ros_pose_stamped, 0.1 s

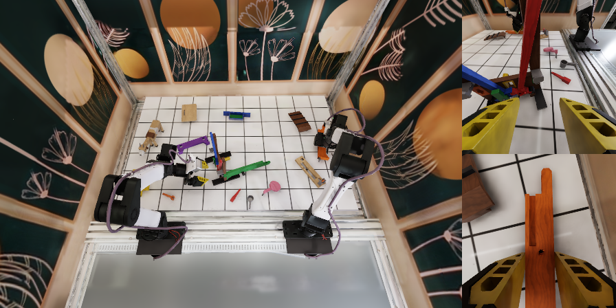R 425 -460 20, 44 -11 -89, -23 -97 0, 38. L 221 120 101, 5 -91 -42, -100 -6 0, 54. Camera -182 3 951, 51 1 -86, -1 -100 -1
right_pose: {position: {x: 0.4252, y: -0.4602, z: 0.0196}, orientation: {x: 0.965, y: -0.114, z: 0.233, w: 0.029}}
right_gripper: {position: 0.0378}
left_pose: {position: {x: 0.2205, y: 0.1195, z: 0.1007}, orientation: {x: 0.613, y: -0.579, z: 0.393, w: 0.368}}
left_gripper: {position: 0.0540}

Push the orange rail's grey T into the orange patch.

right_pose: {position: {x: 0.4269, y: -0.4610, z: 0.0486}, orientation: {x: 0.963, y: -0.114, z: 0.243, w: 0.031}}
right_gripper: {position: 0.0000}
left_pose: {position: {x: 0.2203, y: 0.1195, z: 0.1006}, orientation: {x: 0.613, y: -0.578, z: 0.392, w: 0.369}}
